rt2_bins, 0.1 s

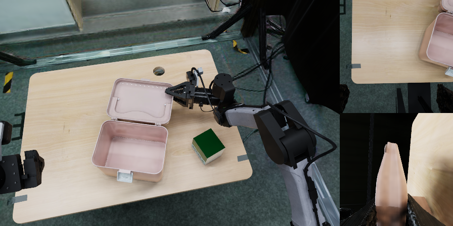R 524 -29 119, 33 94 -3, 7 -6 -100, 24. L 271 345 319, 47 -2 -88, -3 -100 1, 94. Camera 72 57 810, 47 -9 -88, -19 -98 0

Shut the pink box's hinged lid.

0 126 129 135 124 114 128 202 128 128 128 128 128 128 0
